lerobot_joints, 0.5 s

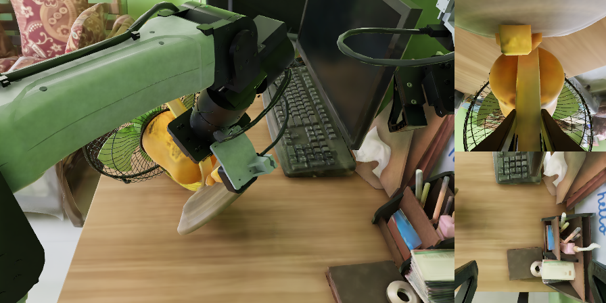R joints -13 78 98 -84 -7 -11, 277 -271 305, 45 2 -89, 1 -100 -2, 98. L joints -42 108 106 -74 -31 98, 359 29 210, 49 26 -83, -66 74 -16, 21. Camera -53 -11 560, 74 -1 -67, -2 -100 -1
{"right_j1.pos": -13.1, "right_j2.pos": 78.1, "right_j3.pos": 98.4, "right_j4.pos": -84.3, "right_j5.pos": -7.0, "right_j6.pos": -11.3, "right_grip.pos": 100, "left_j1.pos": -41.5, "left_j2.pos": 108.1, "left_j3.pos": 105.7, "left_j4.pos": -73.9, "left_j5.pos": -31.2, "left_j6.pos": 97.9, "left_grip.pos": 22}

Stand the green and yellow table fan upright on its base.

{"right_j1.pos": -13.1, "right_j2.pos": 78.1, "right_j3.pos": 98.4, "right_j4.pos": -84.3, "right_j5.pos": -7.0, "right_j6.pos": -11.3, "right_grip.pos": 100, "left_j1.pos": -48.5, "left_j2.pos": 116.5, "left_j3.pos": 105.4, "left_j4.pos": -79.2, "left_j5.pos": -48.5, "left_j6.pos": 89.6, "left_grip.pos": 0}
